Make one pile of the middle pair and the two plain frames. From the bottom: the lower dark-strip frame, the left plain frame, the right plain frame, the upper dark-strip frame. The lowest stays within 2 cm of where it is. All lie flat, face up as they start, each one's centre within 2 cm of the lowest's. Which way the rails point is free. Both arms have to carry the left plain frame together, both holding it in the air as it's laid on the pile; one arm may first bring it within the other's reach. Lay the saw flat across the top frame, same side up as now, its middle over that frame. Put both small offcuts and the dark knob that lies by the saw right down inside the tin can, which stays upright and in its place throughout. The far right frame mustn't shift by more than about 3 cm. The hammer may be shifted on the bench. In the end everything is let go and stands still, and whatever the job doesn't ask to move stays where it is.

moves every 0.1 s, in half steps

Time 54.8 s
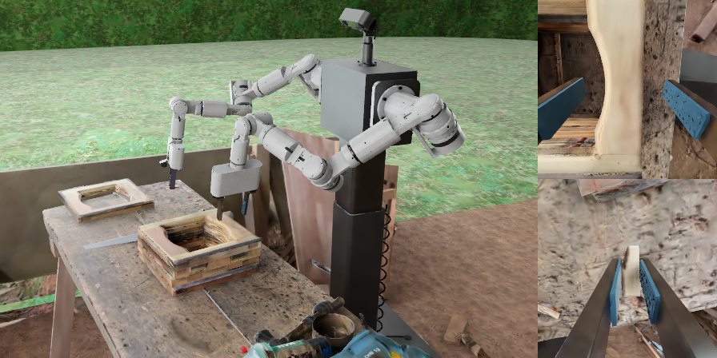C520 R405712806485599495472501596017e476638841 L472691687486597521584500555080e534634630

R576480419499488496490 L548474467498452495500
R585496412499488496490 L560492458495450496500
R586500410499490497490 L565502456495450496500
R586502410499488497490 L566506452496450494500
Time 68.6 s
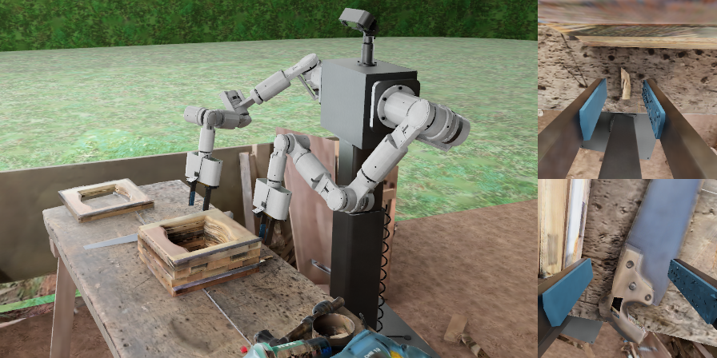C520 R438707738485598485431501572074e475642811 L497712681483598489448500585036e553660644

L495526509
L497514501
hold
L497496501
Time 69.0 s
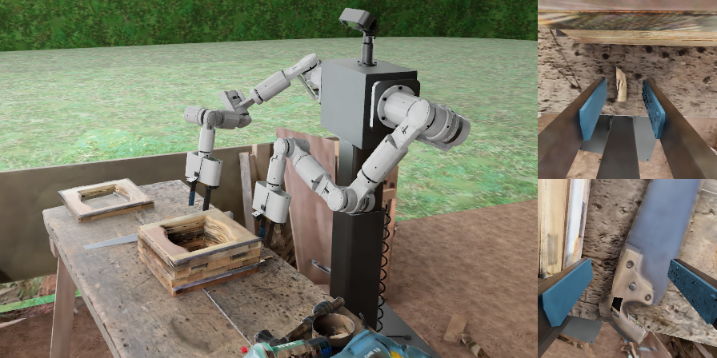C520 R438707738485598485431501572074e475643811 L497715682483598489448500585036e554661644

L497496501
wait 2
R498518499 L508520501503496497500
R498534499499500502500 L515540499505492493500
R499552502497500503500 L511546498502494494500
R499566504497502503500 L506546500501498496500
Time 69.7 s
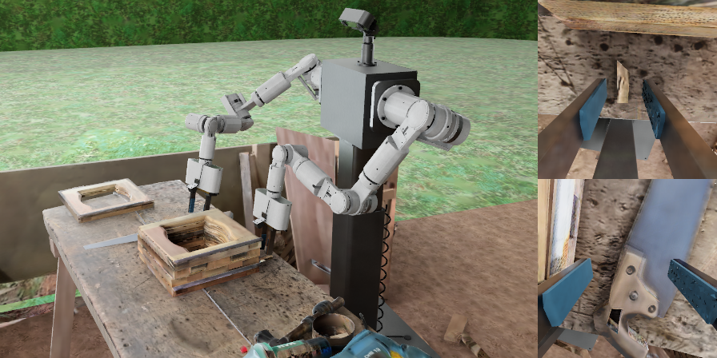C520 R437715737484597483431501572074e477646812 L499723682486599491445500584036e556663644

R501558504 L503534499
R502544501 L501520498e516512510
R500528500 L500514500e517512512
R500518500 L499512502
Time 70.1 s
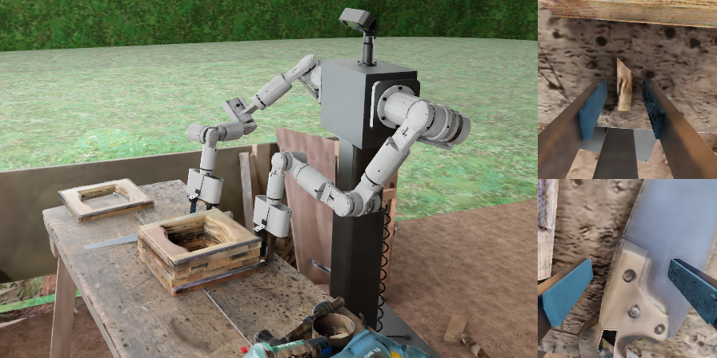C520 R437724738483597483431501573074e480650813 L499727682487599491445501583036e558665645

R500512500 L500506500500500500464
R500512500 L500502500500500500464
R500508500500500500460 L500500500500500500476
R500502500500500500460 L500500500500500500487
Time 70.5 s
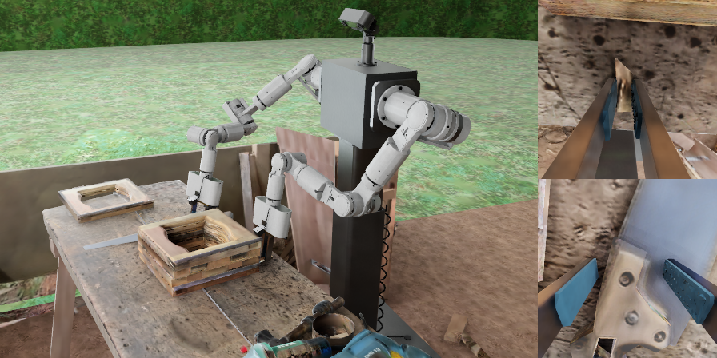C520 R437725738483597483431500573059e480650813 L499728682487599491445500583014e558665646

R500502500500500500460 L500500500500500500487
R500502500500500500460 L500500500500500500487e506504506
R502500501500500500460 Le508504507
R502500501500500500460
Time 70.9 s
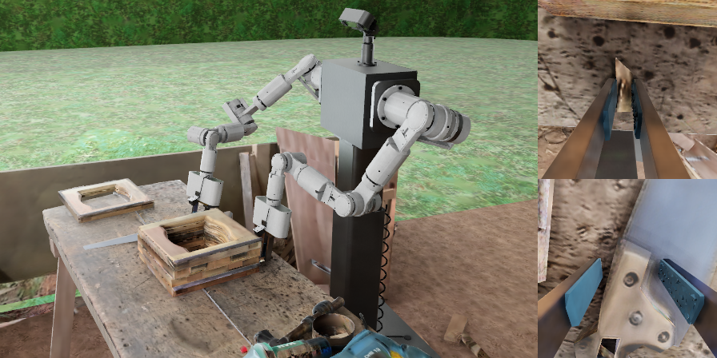C520 R437725737483597483431501572055e480650813 L499728682487599491445500583014e559665646

hold
hold
R500488500 L500476500
R500474500 L500454500
R499452504 L505426481
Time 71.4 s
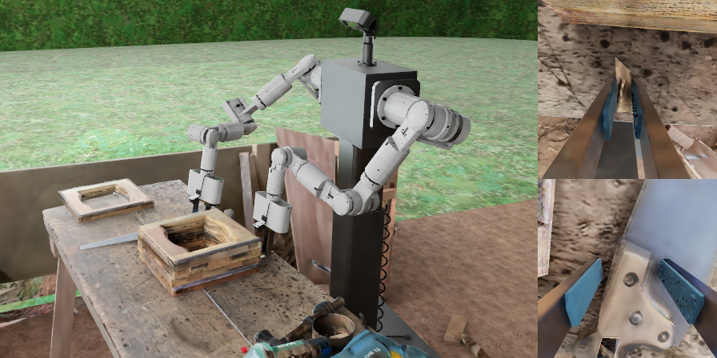C520 R438722739483597484431500572055e479649813 L500721681487599491445500583014e557664645

R497436503 L512404460503502499490
R495416502 L525436424505506493490
R497402503 L536474394507510488490
R495396502 L541490381507510488490
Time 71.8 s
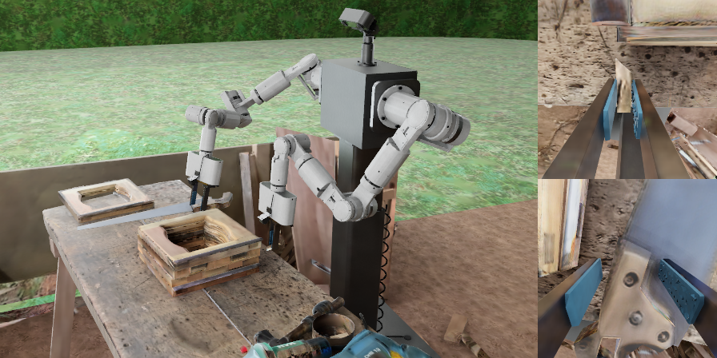C520 R438706739483597483431500572055e475643814 L505710667492600495449500586014e557664636

R496396505 L540492378506508489490e516508393
R506406483 L540494378505508487490e516498387
R517416459 L540494378505510487490
R533450433498496499490 L543494382506510489490
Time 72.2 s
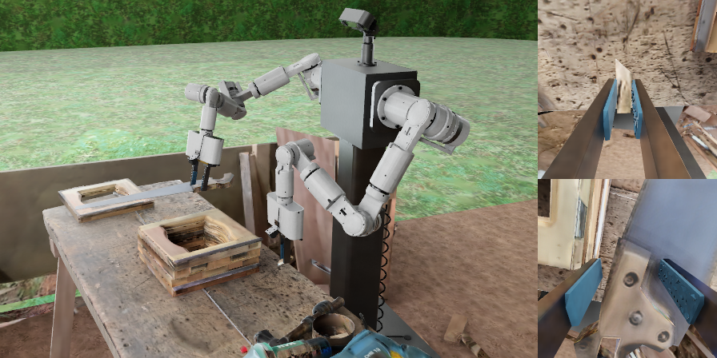C520 R439686736483597484431500573055e470633808 L514708641501600500456500590014e561665613

R542482415 L545494382506510489490
R545494410 L549496384503508491490e545482395
R546496408500496500490 L551498384503504492490e552476391
R546498408e528500417 L553498383502504494490
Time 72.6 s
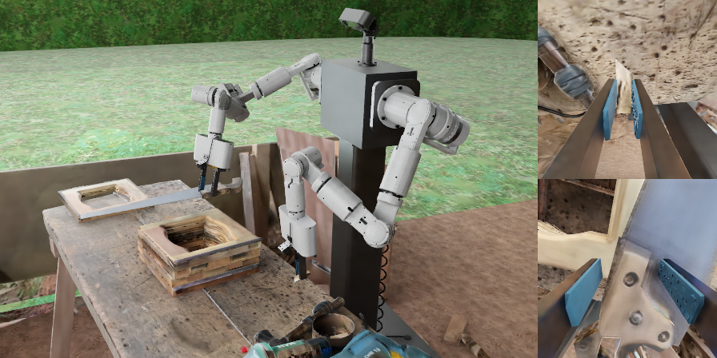C520 R450684715484597483429501571055e474631790 L526707612509600503463500593014e572662590

R546498408e534498419 L554498386
R546500408498498499490 L558502387501502498490
R546498408497496501490 L562502388501502498490e574482437
R548498409 L561502392501502498490e578472433
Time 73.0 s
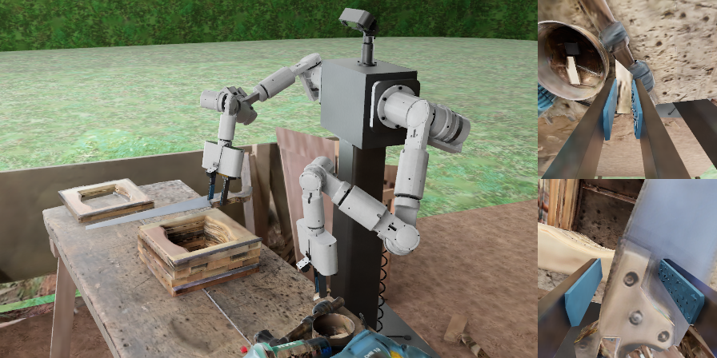C520 R460685695485597482428501570055e482628773 L538706588511599505465500594014e587659577

R546496408498496499490 L560504394
R544502414 L539536427499500497490
R543508418 L520566463
R527532450 L510564484
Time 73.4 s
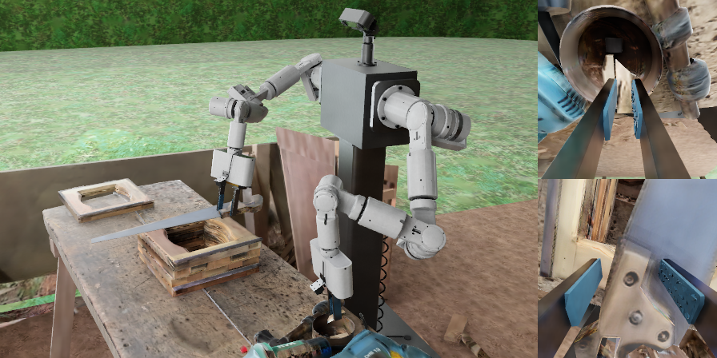C520 R468686678485597481428502569055e491623759 L545715575512599505466500594014e598657571

R511550481 L504554495
R503544497 L502538501
R500528500 L502524501
R501520498 L501512498500502500514
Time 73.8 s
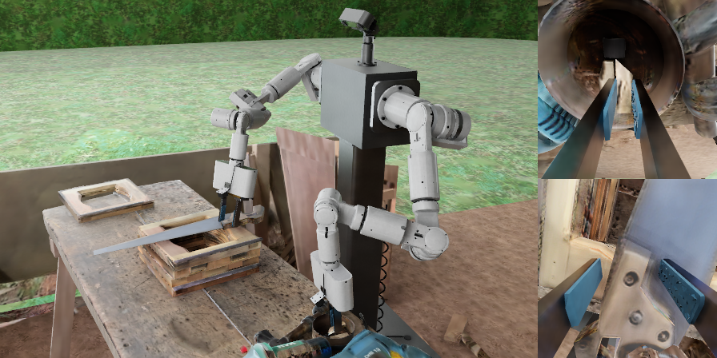C520 R469695677485597481428502569055e494626758 L545722575512599505466500594016e601659572

R501518498 L501502498500502500514
R500508500500498500520 L500500500500500500508
R500500500500498500519e492492504 L500500500
R500498500500500500515e492490504 L501480498
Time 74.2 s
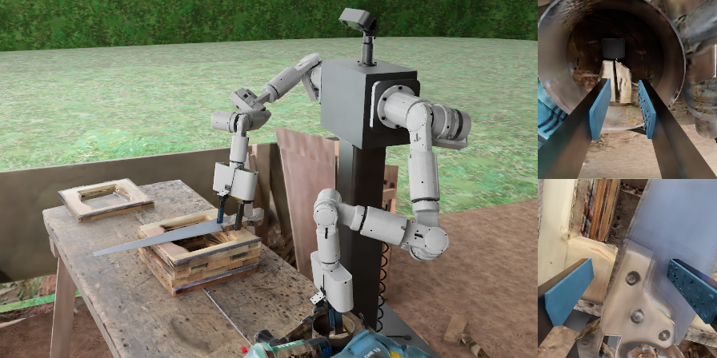C520 R469696677485597481427502568073e493626758 L545722575512599505466500594027e600658572

R498496499 L501462498
R500474500 L494432504500500500540
R500454500 L488408509500500500540
R487438529500504500520 L462424529499500502540
